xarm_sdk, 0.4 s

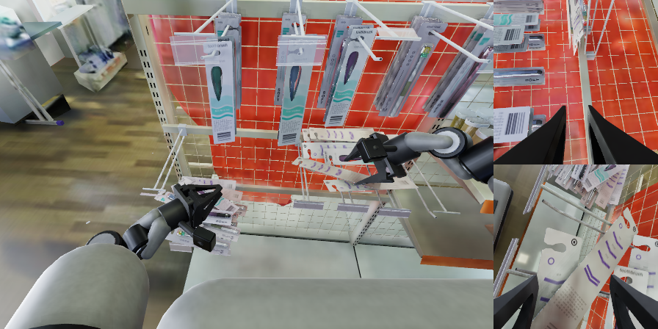R 464 -200 868, 18 57 -80, 90 23 37, 61. L 414 132 848, 64 -77 -10, -6 8 -99, 19. Base. Camera 62 60 1305, 69 0 -72, 1 -100 0
right.set_servo_cartesian([463.6, -199.6, 867.9, 155.3, -28.4, 116.5])
right.set_gripper_position(578)
left.set_servo_cartesian([413.6, 131.5, 847.9, -95.9, 0.4, -140.3])
left.set_gripper_position(179)
base.move(0.0, 0.0, 0.0)

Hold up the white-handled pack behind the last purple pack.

right.set_servo_cartesian([463.5, -199.6, 867.8, 155.4, -28.4, 116.5])
right.set_gripper_position(594)
left.set_servo_cartesian([413.6, 131.6, 847.9, -95.9, 0.4, -140.3])
left.set_gripper_position(188)
base.move(12.7, -2.4, -2.2)
